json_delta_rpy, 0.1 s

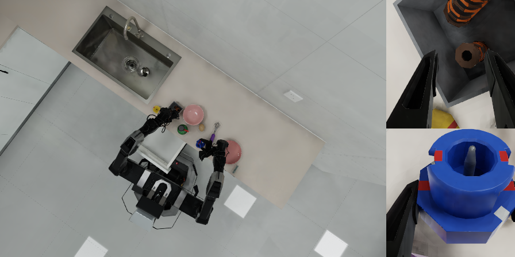R 434 -85 63, 4 80 -60, 73 39 57, 58. L 530 212 69, 60 -6 -80, -61 -67 -42, 32. Camera 422 -28 1478, 5 3 -100, 49 -87 0

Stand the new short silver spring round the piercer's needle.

{"right": {"grip": 0.19}, "left": {"position": {"x": -3.6, "y": 1.7, "z": 11.8}, "rotation": {"roll": -1.4, "pitch": -0.4, "yaw": 1.1}, "grip": 0.46}}
